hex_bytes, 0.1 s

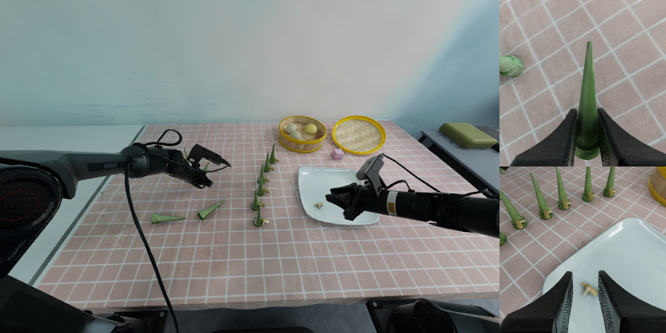R 243 414 280, -56 60 57, 71 1 70, 23. L -178 464 385, 7 87 48, 87 18 -46, 18. Camera 515, 0 72 69, 100 0 0

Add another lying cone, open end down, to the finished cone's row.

800800800800800800C3683B7C982E8458BA785FFF
